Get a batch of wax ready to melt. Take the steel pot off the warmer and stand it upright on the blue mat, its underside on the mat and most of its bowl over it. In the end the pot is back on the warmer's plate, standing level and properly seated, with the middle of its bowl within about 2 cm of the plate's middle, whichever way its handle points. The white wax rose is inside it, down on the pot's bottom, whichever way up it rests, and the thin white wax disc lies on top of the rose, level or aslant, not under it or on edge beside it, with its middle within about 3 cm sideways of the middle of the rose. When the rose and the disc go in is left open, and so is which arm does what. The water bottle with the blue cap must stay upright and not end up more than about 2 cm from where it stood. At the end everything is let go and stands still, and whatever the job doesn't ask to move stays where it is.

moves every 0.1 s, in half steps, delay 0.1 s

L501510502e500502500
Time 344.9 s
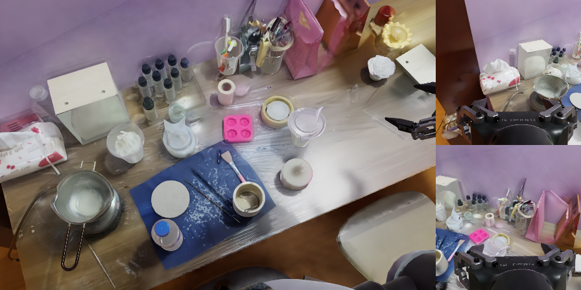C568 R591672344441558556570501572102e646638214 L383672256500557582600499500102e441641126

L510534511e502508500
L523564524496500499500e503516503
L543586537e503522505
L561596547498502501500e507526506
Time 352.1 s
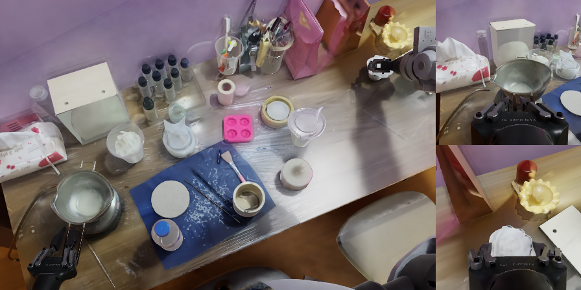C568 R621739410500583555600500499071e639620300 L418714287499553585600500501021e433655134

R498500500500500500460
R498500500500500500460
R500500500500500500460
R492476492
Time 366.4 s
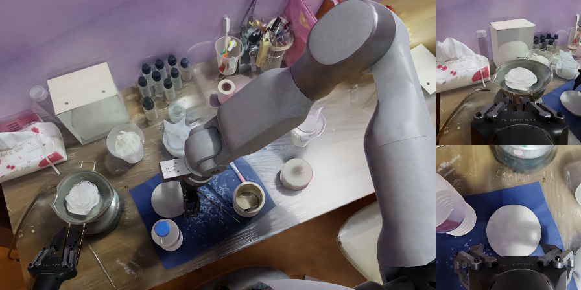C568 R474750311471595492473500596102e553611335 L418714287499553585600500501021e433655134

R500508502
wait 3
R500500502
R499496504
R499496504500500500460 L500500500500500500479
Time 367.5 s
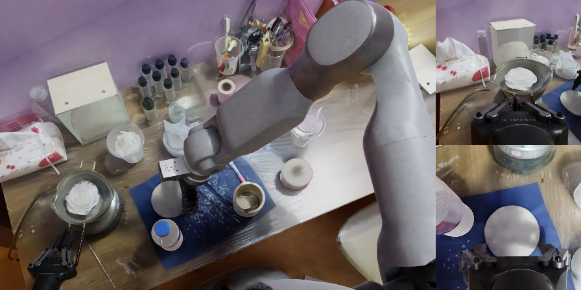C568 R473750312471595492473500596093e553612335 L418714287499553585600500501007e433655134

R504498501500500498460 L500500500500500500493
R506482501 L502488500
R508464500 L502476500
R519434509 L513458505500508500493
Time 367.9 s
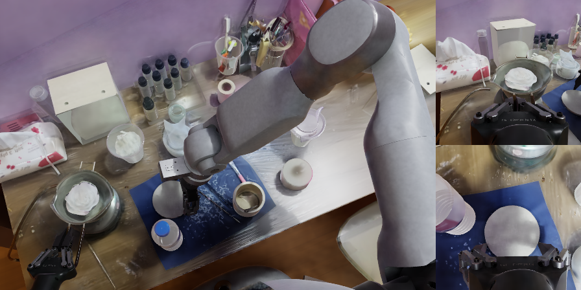C568 R474749312472596492472500596093e554609335 L418714286499553585600500502007e432655134

R527416517 L522444509502516500493e469470501
R531408524 L526440512504518501493e464466504
R534408520 L526444512502518500493
R534408520e544406469 L528444511502518500493
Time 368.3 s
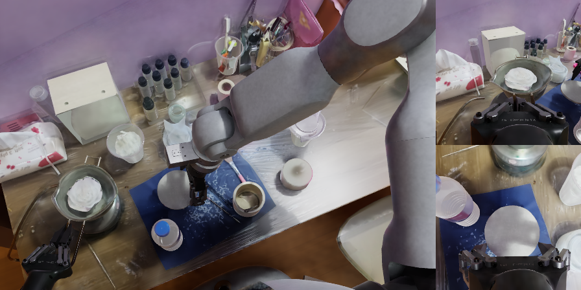C568 R480733315472596492472500596093e562597333 L421705288507553584600500492007e427650135

R534408520e538402462 L528444511501518502493
R535410525 L528446511502518500493e464468512
R538410523 L528444511502518500493e460464513
R532422520e536424453 L523454508501516502493
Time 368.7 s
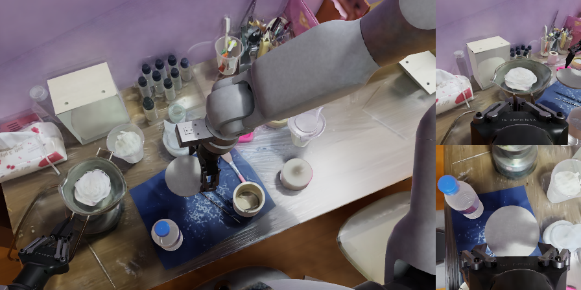C568 R488714320472596491472501596093e572579326 L427693289519553583598500478007e421646137

R524434518e520428451 L521460507502514500493
R516464510 L513476505502506500493
R505486503 L503488505e491486502
R501498496 L503494503e491488502
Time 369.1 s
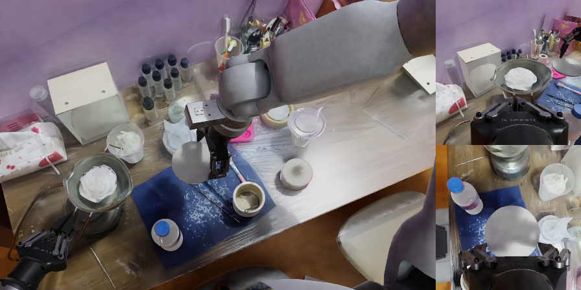C568 R491706322472596492473499596093e576570320 L429689290523553582596500473007e418643138

R499498496 L506496501
R499498496 L504494501
L504494501
L504496501
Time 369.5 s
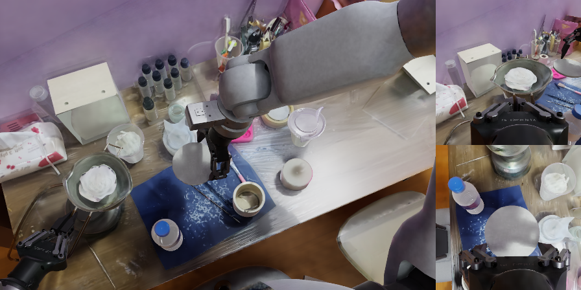C568 R491706322472596492473500596093e576570320 L429689290523553582596500473007e417642138

hold
hold
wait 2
L500504502e497502503
L501520504e497510505
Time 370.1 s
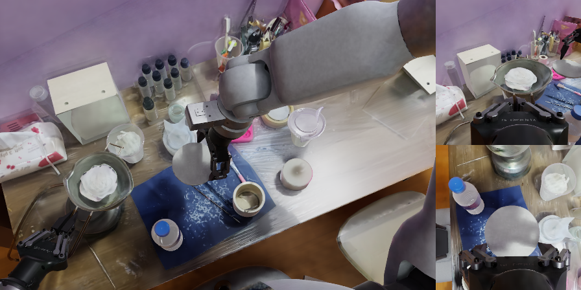C568 R491706322472596492472500596093e576570320 L430689290523553582596501473007e417642138

L502542509499498498493e496522509
L505560514e494532515
L515572516e496538518
L529580515e495540519
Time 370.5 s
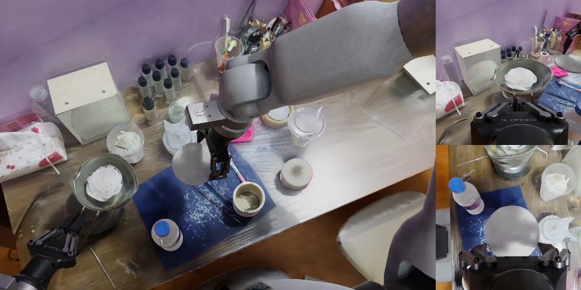C568 R491706322472596492472500596093e576570320 L431697292523553582596500474007e417647140

L539584516e494542523
L548582514500504500493e494542525
L555574511500508500493e494538525
L552562508498506500493e494532523
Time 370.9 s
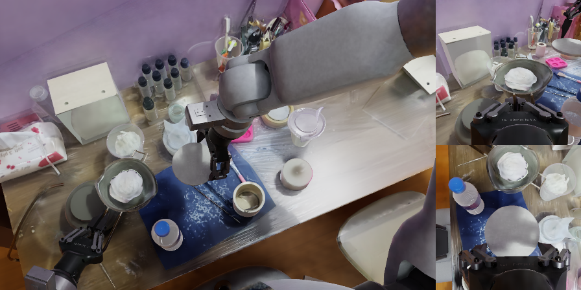C568 R491706322472596492472500596093e576570320 L440714295524553582596500472007e416654145

L539546507500504500493e495524519
L526528504e497514512
L510514502e499506506
hold
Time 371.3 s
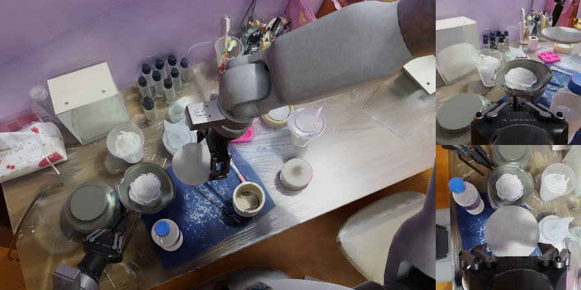C568 R491706322472596492472500596093e576570320 L448722296526553581595500469007e415659148

hold
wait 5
L503520503
L507538506
L507544504
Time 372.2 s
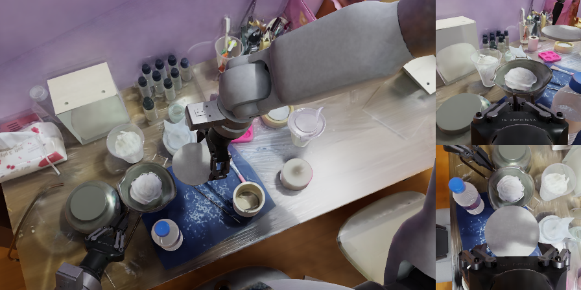C568 R491706322472596492472500596093e576570320 L448724297526552581595501469007e415660149

L503534503
L501526502
L501522502
L501518502
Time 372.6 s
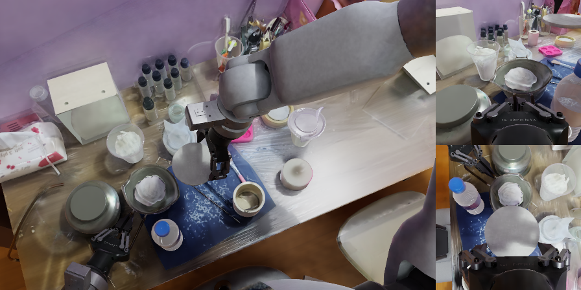C568 R491706322472596492472500596093e576570320 L449730298526553581595500469007e415663150

L501514502
L500512500
L500512500
L502510500
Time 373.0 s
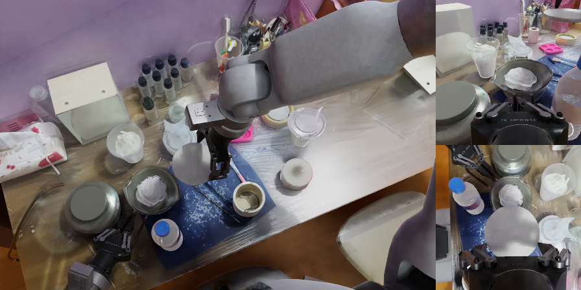C568 R491706322472596492472500596093e576570320 L449733298526553581595500469007e416665151

L502508500
L500508500
L500506500
L500504500
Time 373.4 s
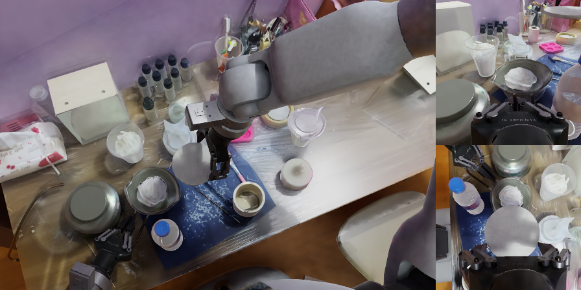C568 R491706322472596492472500596093e576570320 L449734298526552581595500469007e416666151

L500504498
L499504498
L499504498
L500504498
L500504498
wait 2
L499502498498502500514
L499502498498502500513
L498502500500500500511
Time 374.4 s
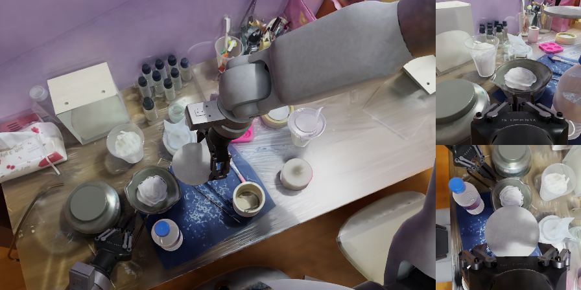C568 R491706322472596492472500596093e576570320 L449735298527553581595500469016e416666151

hold
hold
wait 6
R487512503500498500490e487512509
R450542504502490499490e449544533
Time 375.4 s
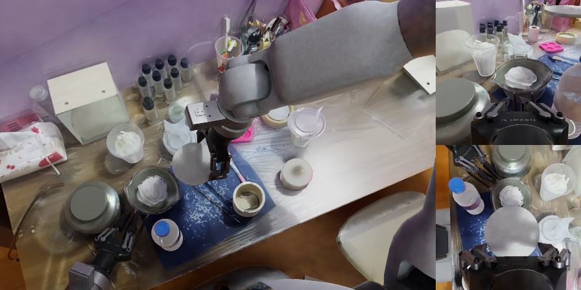C568 R491706322471595492472500596093e574572321 L449735298527552581595500469018e416666152

R400580497503480497490e401586554
R366600474500476498490e377618557
R362594457495480503490e387624543
R401564460495488503490e425590523
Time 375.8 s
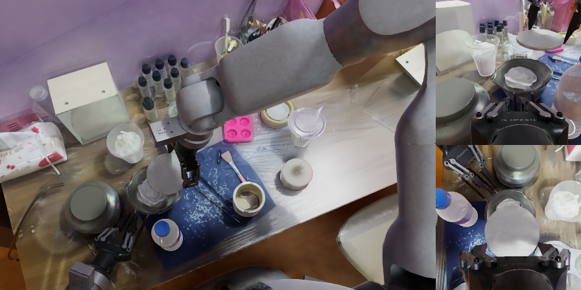C568 R471721319473596489460499591093e559586329 L449735298527552581595500469018e416666152

R455530483e467542509
R488508499
R499502504
hold
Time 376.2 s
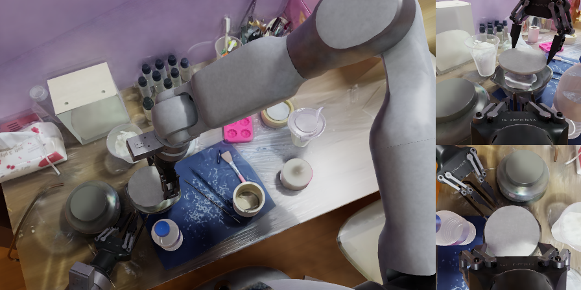C568 R462726315473595487456500590093e550596332 L449735298527552581595500469018e416666152

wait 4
R500504500
R500510500
R502512500
R502512500
R502512500
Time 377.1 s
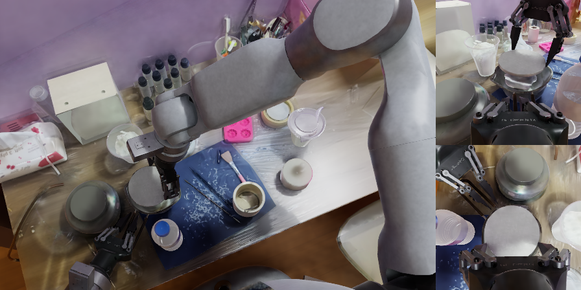C568 R462728315473595487457500590093e550597332 L449735298527552581595500469018e416666152

R502510500
R502510500
R500510500
R500512500
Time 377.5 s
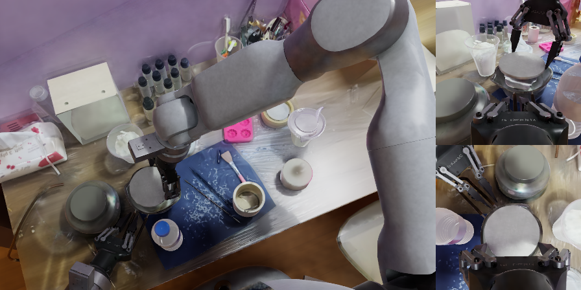C568 R462730315473595487457500590093e550598332 L449735298527552581595500469018e416666152

R502512499
R502512500
R502510500
R502510500
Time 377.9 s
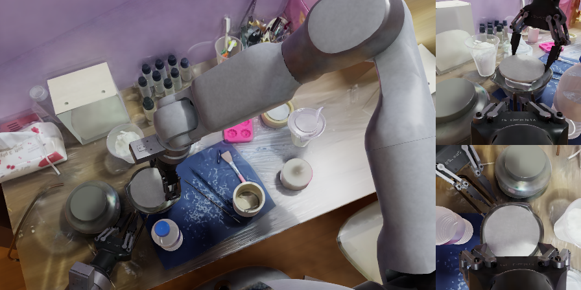C568 R463732315473595487457500590093e549600332 L449735298527552581595500469018e416666152

R502512500
R502512500
R502512500
R500512500
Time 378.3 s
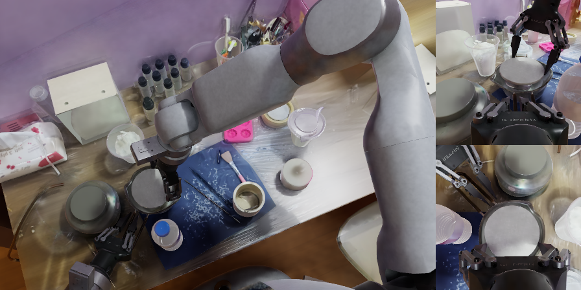C568 R463734316473595487457500590093e549601333 L449735298527552581595500469018e416666152

R500510498
R500500500
R500500500
R500498500
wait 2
R502500500500500500514
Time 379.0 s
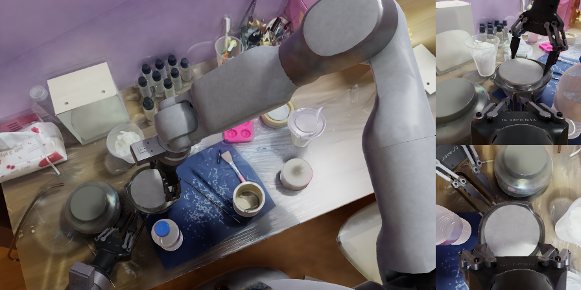C568 R462734316473595487456500590093e548602333 L449735298527552581595500469018e416666152

R502500500500500500510
R502500500500500500508
hold
hold
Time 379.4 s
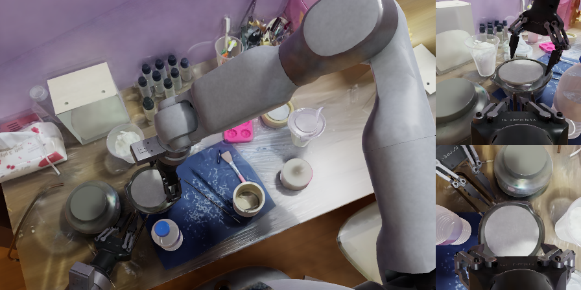C568 R462734316473595487456500590102e549601333 L449735298527552581595500469018e416666152

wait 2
R507474504
R515448508
R539430528
R562428542
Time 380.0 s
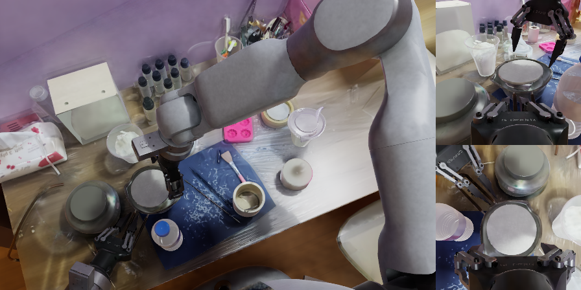C568 R465728317473595487456500590102e553596332 L449735298527552581595500469018e416666152

R576430553
R576430551
R573430548e571434470
R572430550e566434464
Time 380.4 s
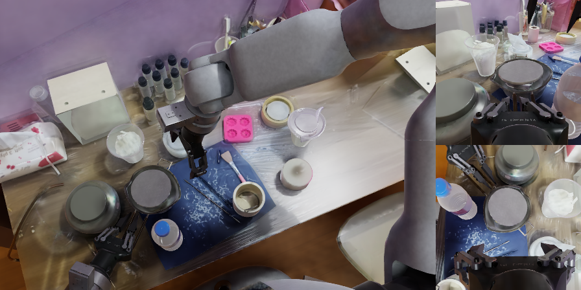C568 R479714326473595487456500590102e568585329 L449735298527552581595500469018e416666152

R562444543
R547458534
R523480514
R507492506
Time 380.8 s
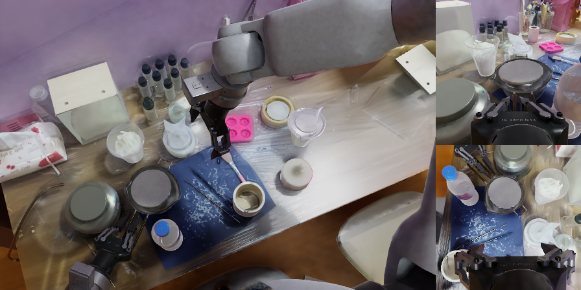C568 R490704334473595487456500590102e577576324 L449735298527552581595500469018e416666152

hold
hold
L500500500500500500481
L500500500500500500481
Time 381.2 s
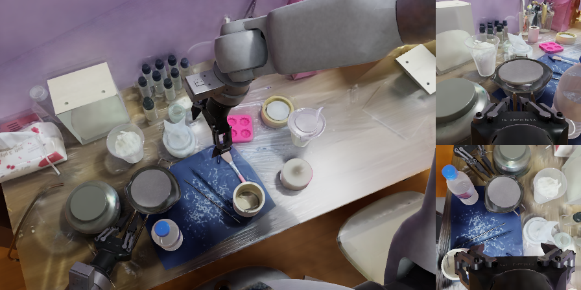C568 R491703334473595487457500590102e578576323 L449735298527552581595500469015e416666152

L500500500500500500489
L500500500500500500493
L500500500500500500493
L500500500500500500493
L497482497
L493464496
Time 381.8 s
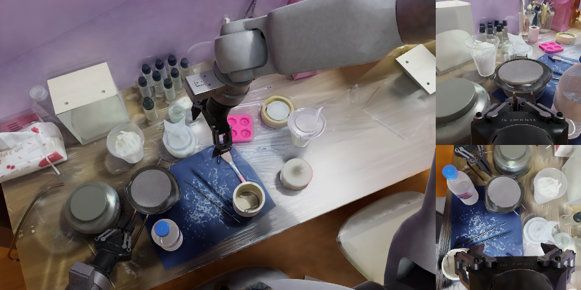C568 R491703334473595487456500590102e578576323 L449735298526553581595500469007e416665151

L482440490502498500493
L475424486
L468420480502498500493
L466416480
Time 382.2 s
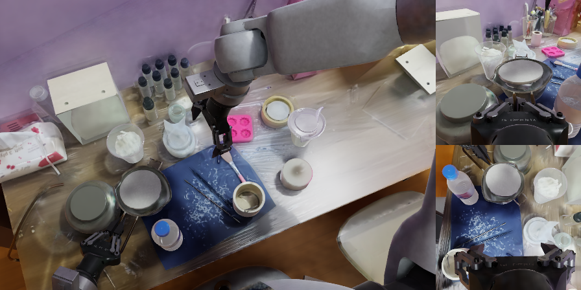C568 R491703334473595487457500590102e578576323 L442723294525553581596500471007e415656146

L470420480502498500493
L472426481
L479442485
L484454490502498500493
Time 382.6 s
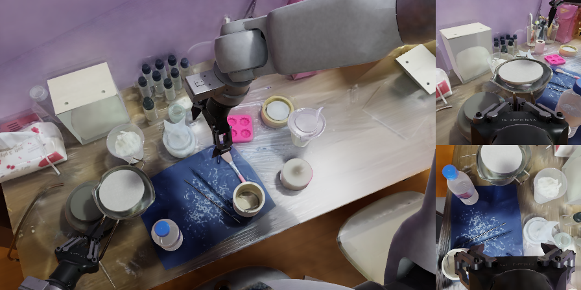C568 R491703334473595487457500590102e578576323 L437711290524553581596500472007e418650141

L495474497
L504486501
L506494501
L503494503
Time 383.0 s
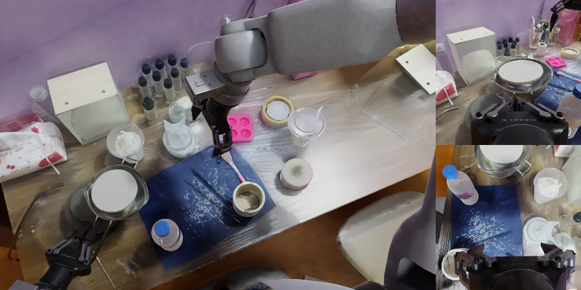C568 R491703334473595487457500590102e578576323 L435708289523553582596500473007e420648138

L503494503
L504494501
L503494503
L501496502
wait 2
L461502501502488500493e512504495
L388508496502468500493e530512485
